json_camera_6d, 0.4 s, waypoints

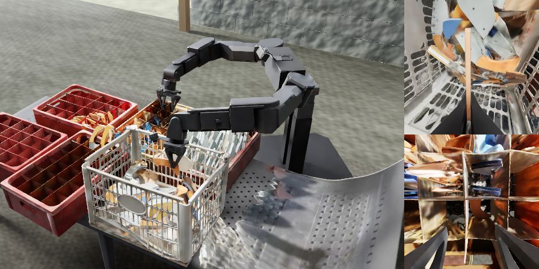R -174 -139 2025, -14 95 27, -88 -25 41, 60. L -105 113 1476, -14 96 26, 31 -21 93, 3. Camera 1198, 0 -83 -56
{"right": {"position": [-0.174, -0.139, 2.025], "rotation": [-0.453, 0.180, -0.873, -0.880, -0.245, 0.406], "gripper": 0.060}, "left": {"position": [-0.105, 0.113, 1.476], "rotation": [-0.941, -0.207, 0.268, 0.311, -0.212, 0.927], "gripper": 0.003}}

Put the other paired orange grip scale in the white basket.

{"right": {"position": [-0.176, -0.142, 2.025], "rotation": [-0.451, 0.180, -0.875, -0.881, -0.248, 0.403], "gripper": 0.060}, "left": {"position": [-0.102, 0.168, 1.508], "rotation": [-0.942, -0.192, 0.274, 0.314, -0.222, 0.923], "gripper": 0.000}}
